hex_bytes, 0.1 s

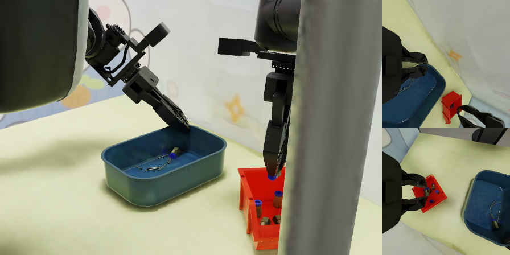R 144 398 719, -11 97 -20, 46 23 86, 29. L -13 439 974, 71 70 -12, -8 -8 -99, 6. Camera 498, 0 41 91, 100 0 0

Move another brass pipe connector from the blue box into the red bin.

7FE82185A7E58637B7FFF800800800800800800FC7
